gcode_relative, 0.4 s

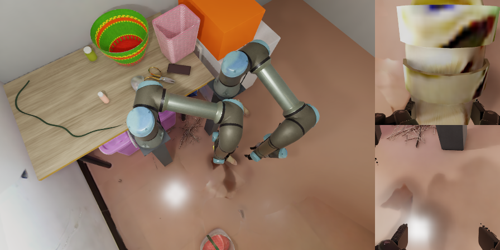R -375 -342 209, 46 33 -83, 25 -94 -23, 88. L -304 -164 239, -22 19 -96, 34 -91 -25, 67. Camera -349 259 1777, 28 -19 -94, -57 -82 0

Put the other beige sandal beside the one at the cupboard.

T1 G91 G1 X-7.3 Y102.1 Z50.1 A2.0 B-6.4 C2.5 S87.3
T2 G91 G1 X0.0 Y0.0 Z0.0 A0.0 B0.0 C0.0 S27.1
